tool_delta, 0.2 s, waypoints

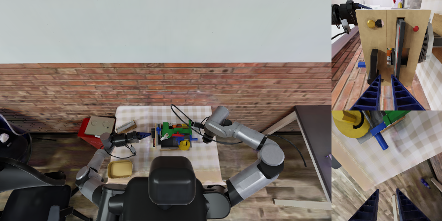R 264 1018 315, 1 100 0, 48 0 88, 31. L -107 1083 361, 99 -1 14, 2 100 -2, 18. Camera 1296, 0 89 45, 100 0 0

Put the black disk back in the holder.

R500500500500500500501 L507508498500495500498
